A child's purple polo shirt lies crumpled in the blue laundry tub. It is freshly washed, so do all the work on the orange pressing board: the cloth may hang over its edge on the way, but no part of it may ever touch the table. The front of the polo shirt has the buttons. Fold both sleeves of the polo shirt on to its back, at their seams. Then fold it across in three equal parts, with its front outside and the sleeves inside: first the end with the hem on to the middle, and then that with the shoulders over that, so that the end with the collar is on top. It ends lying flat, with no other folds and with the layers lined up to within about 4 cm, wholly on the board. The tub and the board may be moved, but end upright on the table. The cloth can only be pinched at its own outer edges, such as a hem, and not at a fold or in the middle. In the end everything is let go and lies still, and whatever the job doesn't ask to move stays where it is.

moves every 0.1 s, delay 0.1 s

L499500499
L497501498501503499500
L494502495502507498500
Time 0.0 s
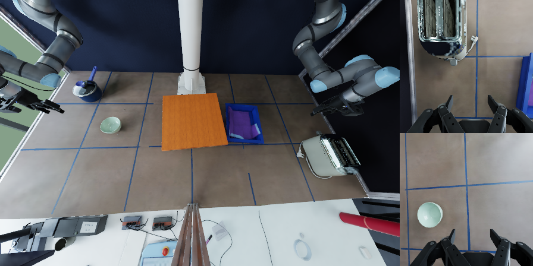C565 R290656349507600501400507501087 L708652354502600500400502498088

L490504492503512497500
L484505488504518497500
L479507485505523496500
L474508482507528495500
L468510480508533494500
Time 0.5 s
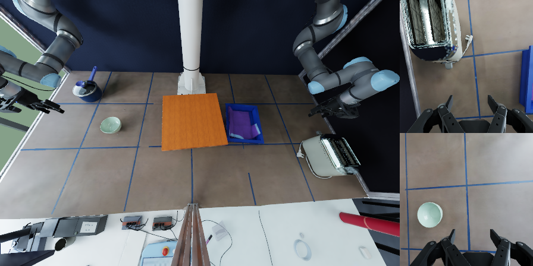C565 R290656349507600501400507501087 L705654352505600503401504511088

L463511479510537494500
L458513478511541494500
L453514477513545494500
L448515478514549494500
L443516478516551494500
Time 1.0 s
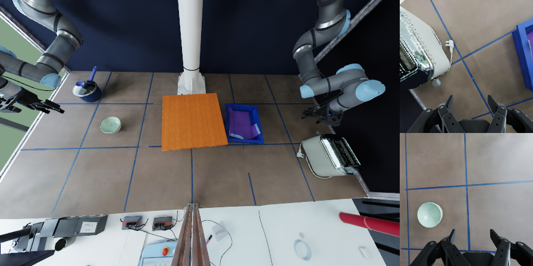C565 R290656349507600501400507501087 L694657346514598510413507549088

L439517480517554495500
L435517481519556495500
L431517483521557496500
L428517486522558496500
L425517489523558496500
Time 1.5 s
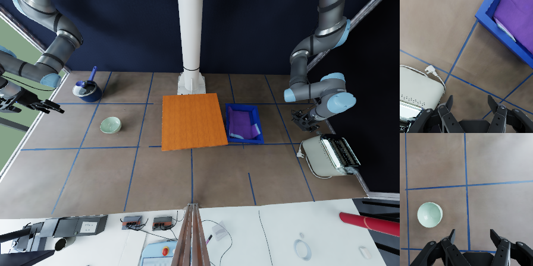C565 R290656349507600501400507501087 L676662341527595517453498588088

L423516492524558497500
L422515495525558497500
L421514498526558498500
L422513501527557498500
L422512504527555498500
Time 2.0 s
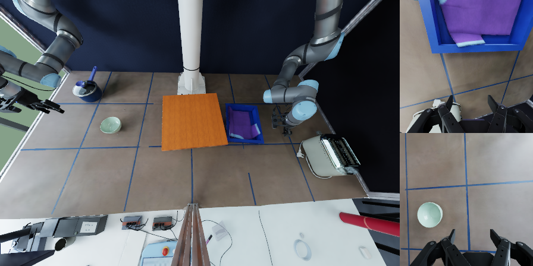C565 R290656349507600501400507501087 L653667339542589519511474596088

L424511506527553498500
L426510508527550498500
L429508510526548498500
L433507511525545498500
L438505512523541498500
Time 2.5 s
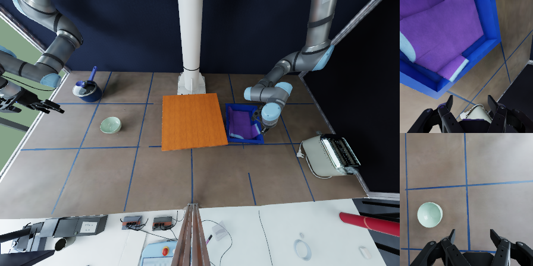C565 R290656349507600501400507501087 L631671341554582517556450566088

L443504512522537498500
L449503512520533499500
L455502511517529499500
L462501510514524499500
L469501508511519499500
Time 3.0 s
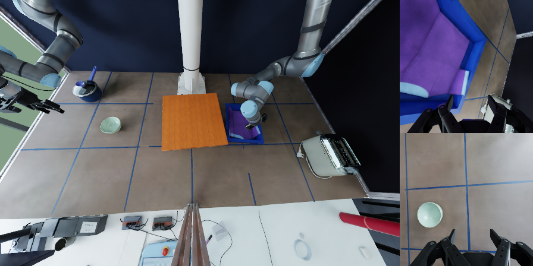C565 R290656349507600501400507501087 L615672345561578512573438528088

L478500506508514499500
L485500504505509500500
L491500502503505500500
L495499501502503500500
L497499500
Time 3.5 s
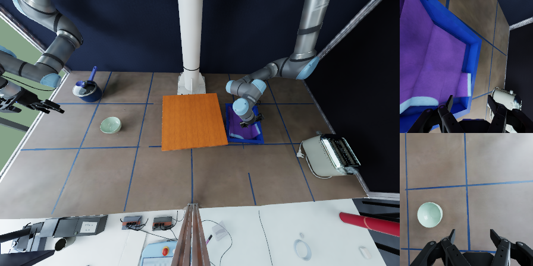C565 R290656349507600501400507501087 L608672346564577510576436513088

L498499500
hold
hold
hold
hold
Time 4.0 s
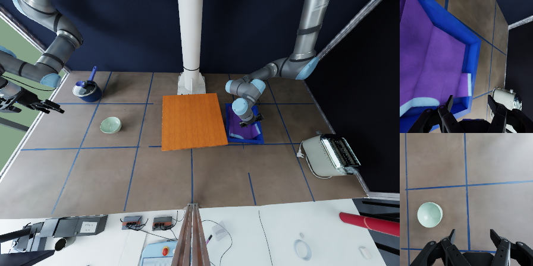C565 R290656349507600501400507501087 L608672346564576510576435511088

hold
L504505501498501498460
L507509503497502496460
L511514505496502494460
L514516507496503492490
L515518508496503492460
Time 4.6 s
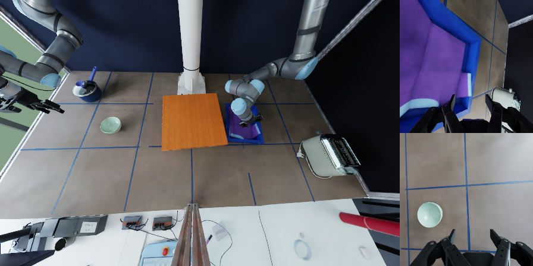C565 R290656349507600501400507501087 L609674347566575508574434512071

L516518508496503491473
L514517507496503492487
L514516507497503493489
L513515506497503493494
L512514506497503494500
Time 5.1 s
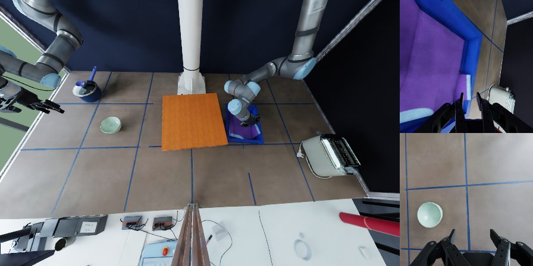C565 R290656349507600501400507501087 L613679349572570502569429512037

L512513505497502494500
L511512505497502494500
L510511505497502495500
L509510504498502495500
L509509504498501496500
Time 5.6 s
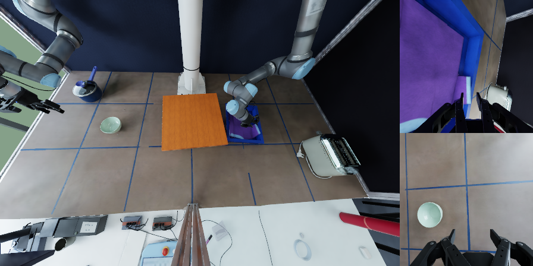C565 R290656349507600501400507501087 L616682350576565498565425513036

L508508504498501496500
L508508504498501496500
L507507503499501497500
L506506503499501497500
L506506502
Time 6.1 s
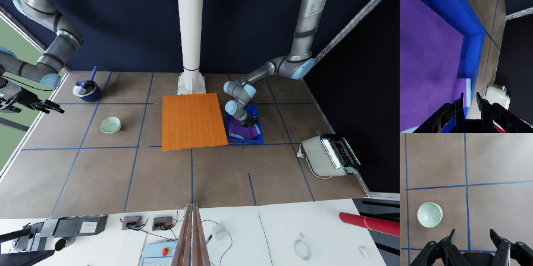C565 R290656349507600501400507501087 L617684351578562496562423513036

L505505502499501497500
L505505502
L505505502
L505504502
L505504502
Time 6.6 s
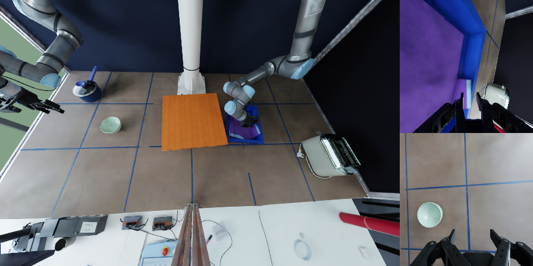C565 R290656349507600501400507501087 L618686352579560494561422514036

L505504501
L505503501
L505503501
L505503500
L505503500
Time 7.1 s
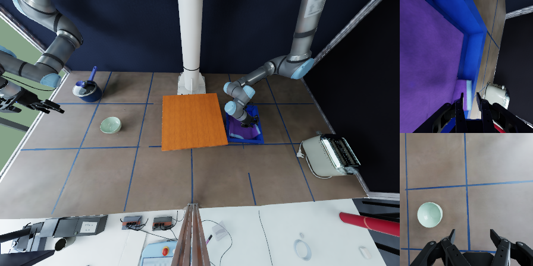C565 R290656349507600501400507501087 L619686352580560494560421514036

L506504500
L506504500
L505503500
L504502500
L504501500
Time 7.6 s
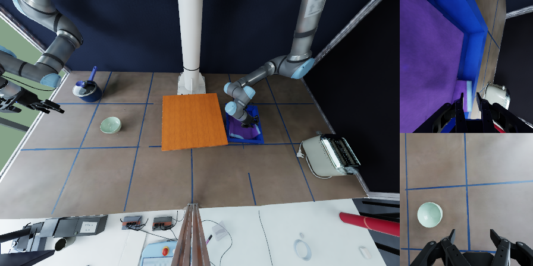C565 R290656349507600501400507501087 L620687352580560494560421514036

L503501500
L503500500
L502500500
hold
hold
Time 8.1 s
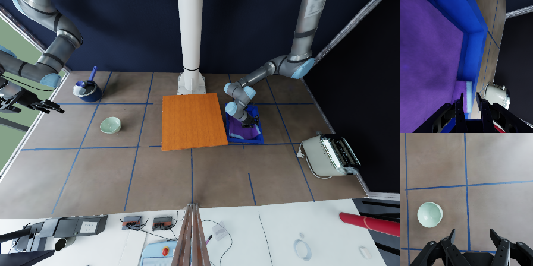C565 R290656349507600501400507501087 L621687352580560494560421513036

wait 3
L500501500
L501501500
L502502500
L503502500
L503502500
L504502500
L504502500
L504503500499500499500
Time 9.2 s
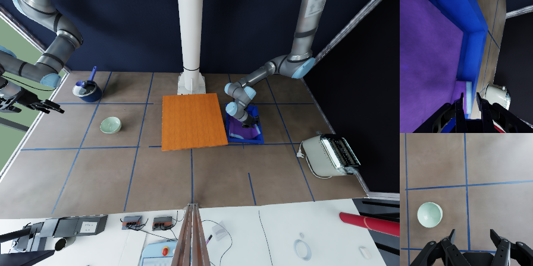C565 R290656349507600501400507501087 L622688352580560494560421514036

L504503500
L503503500
L503503500
L503503501
L503503501
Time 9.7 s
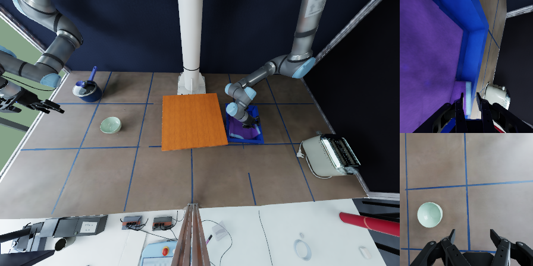C565 R290656349507600501400507501087 L623688352580559494559421514036

L503503501
L502503501
L502503500
L503503500
L503503500
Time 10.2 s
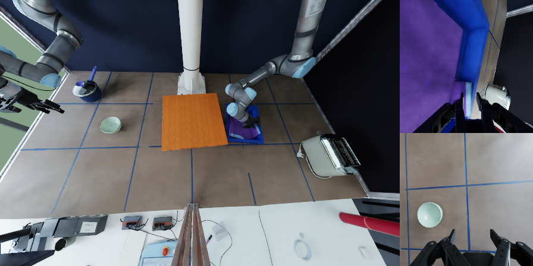C565 R290656349507600501400507501087 L624689352580559494559421514036

L503503500
L503503500
L503503500
L504503500
L504503500
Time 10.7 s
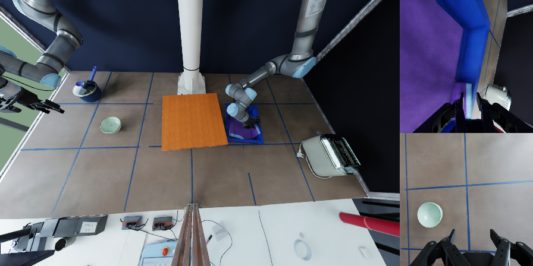C565 R290656349507600501400507501087 L625690352580559494559421514036

L504503500
L500500500
hold
hold
hold
L498498500500500500464
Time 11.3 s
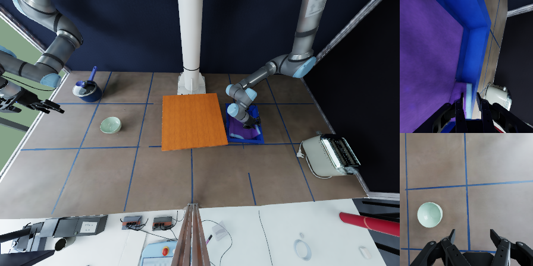C565 R290656349507600501400507501087 L625690352580559494559421514036

L497498500500500500464
L497498500500500500464
L496498500
L497499500500500500473
L497499500500500501487
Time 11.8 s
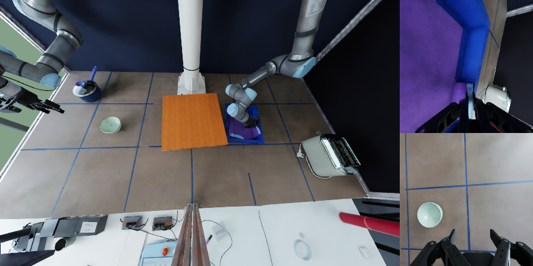C565 R290656349507600501400507501087 L625690352581559494559421514013

L498500500500500501488
L498500500500500501488
hold
hold
hold
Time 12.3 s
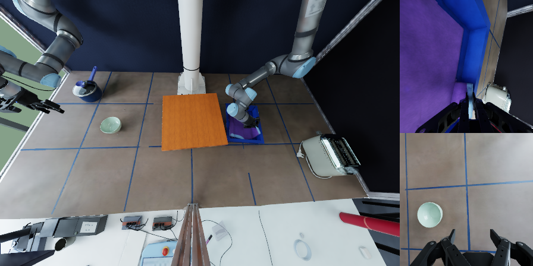C565 R290656349507600501400507501087 L624690352580559494560421514013

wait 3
L500494500
L499488500
L497469500503502503490
L494452500505504507490
L488440501501505511490
L482432501497504515490
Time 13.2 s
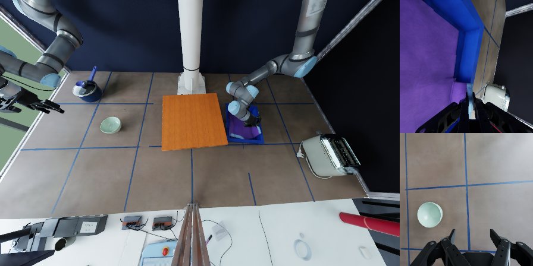C565 R290656349507600501400507501087 L623684351578562494562422512013

L475430502490503517490
L469429502485502518490
L465429502482501519490
L463429502480500519490
L462429502479498520490
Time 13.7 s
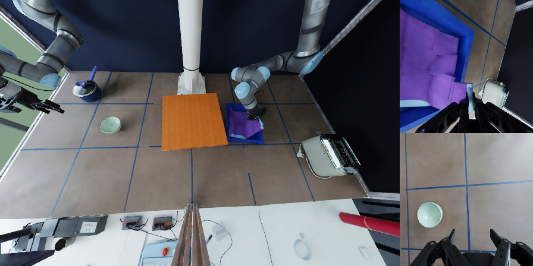C565 R290656349507600501400507501087 L616663352566573484575436517013

L463428502478496522490
L469436501481494520490
L474444501484493518490
L478453501487493517490
L481458501488493515490
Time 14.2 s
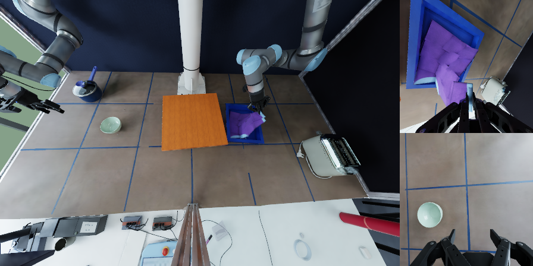C565 R290656349507600501400507501087 L605643352551581471585458531013

L483461501489493515490
L484462501489493514490
L485462500489493514490
L485462500490492514490
L485462500490492514490
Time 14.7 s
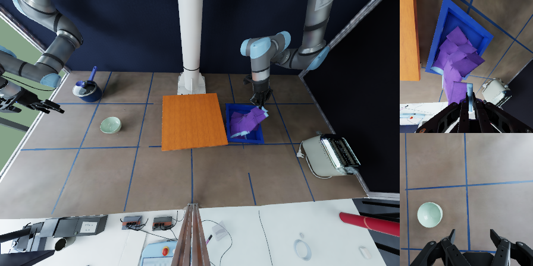C565 R290656349507600501400507501087 L600631352540585465588476541013

L485462500491491514490
L484462500492491514490
L485462500492491513490
L481453500492488516490
L478444500491485519490
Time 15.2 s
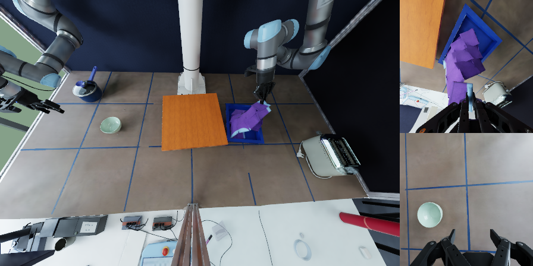C565 R290656349507600501400507501087 L596620352531586460586493551013

L474436500491482521490
L472430500491480523490
L471427501492478523490
L470426501492478524490
L469426501495477522490
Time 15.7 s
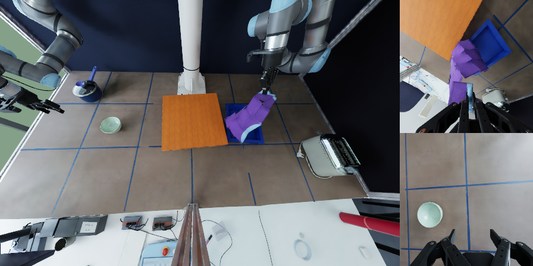C565 R290656349507600501400507501087 L588601352520588457574515566013

L469426501498477521490
L469426501501476520490
L468425501503476519490
L468425501504476519490
L468425501504476519490
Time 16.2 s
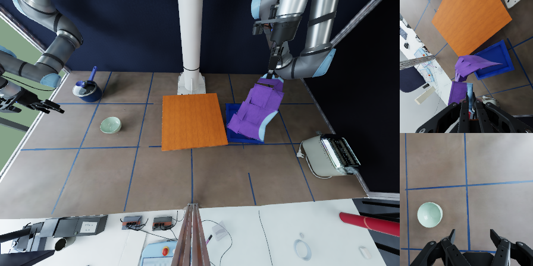C565 R290656349507600501400507501087 L579579353510591459551530581012

L468425501504476518490
L467425501504476518490
L475443501503482514490
L483461501502487510490
L490477501501493506490
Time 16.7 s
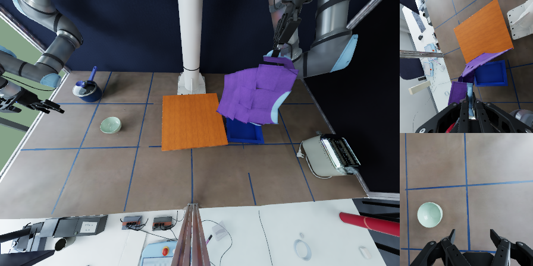C565 R290656349507600501400507501087 L570557353502594465524534591012

L495489501501496503490
L497494500
L498497500
hold
hold
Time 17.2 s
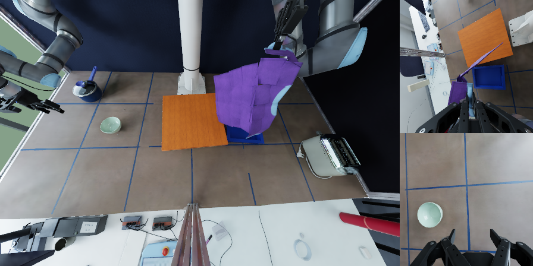C565 R290656349507600501400507501087 L568553353500594466518533592012

hold
hold
hold
hold
hold
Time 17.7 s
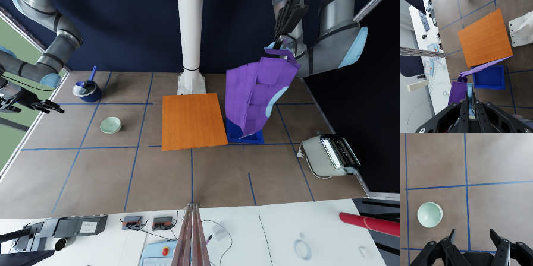C565 R290656349507600501400507501087 L568553353501594466518533593012

hold
hold
hold
hold
hold
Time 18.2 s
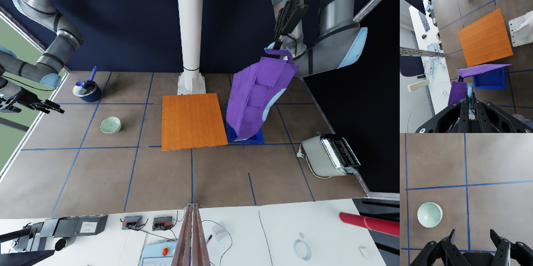C565 R290656349507600501400507501087 L568553353501594466518533592012

hold
hold
hold
hold
hold
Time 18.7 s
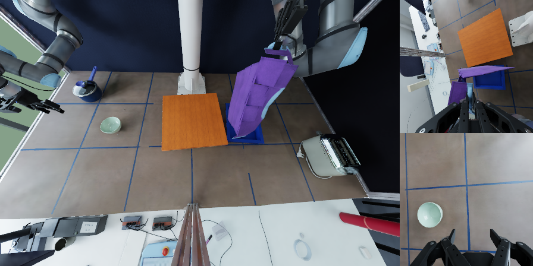C565 R290656349507600501400507501087 L568553353501594466518533592012

hold
hold
hold
hold
hold
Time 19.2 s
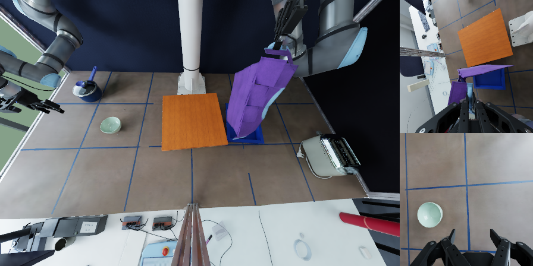C565 R290656349507600501400507501087 L568553353501594466518533592012

hold
hold
hold
hold
hold
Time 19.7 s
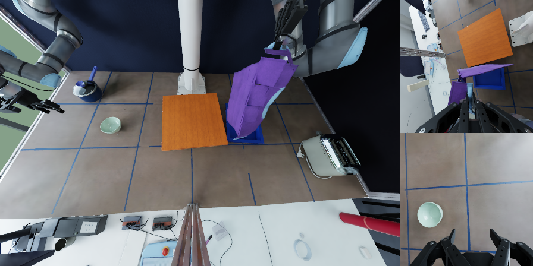C565 R290656349507600501400507501087 L568553353501594466518533592012

hold
hold
hold
hold
hold
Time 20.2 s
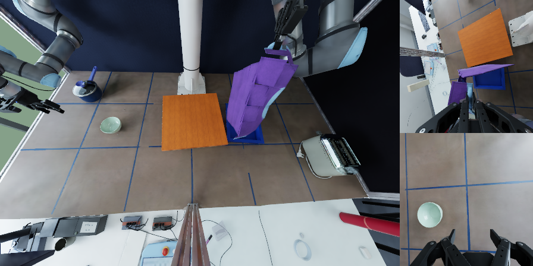C565 R290656349507600501400507501087 L568553353501594466518533592012

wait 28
L498500499500497501490
L495499498501494502490
L491498497501490504490
L486497496502486506490
L481497496503482507490
L477496496504477509490
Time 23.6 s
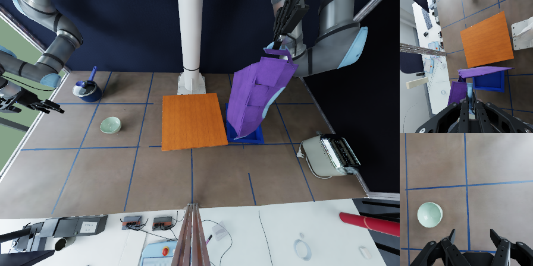C565 R290656349507600501400507501087 L566552352500594467510533594012

L473495495505473510490
L470494495506470511490
L466492495507467512490
L464491495507464513490
L461490495508461513490
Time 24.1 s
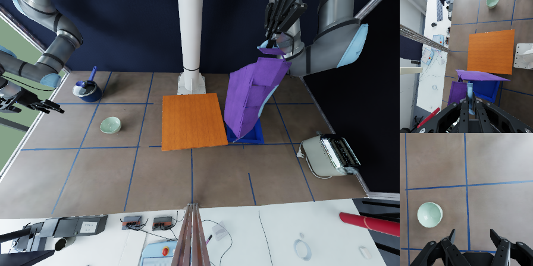C565 R290656349507600501400507501087 L558551351499596471480528594012

L459489496508459513490
L458488497509457512490
L456486498509456512490
L456485499509455511490
L455484500509455511490
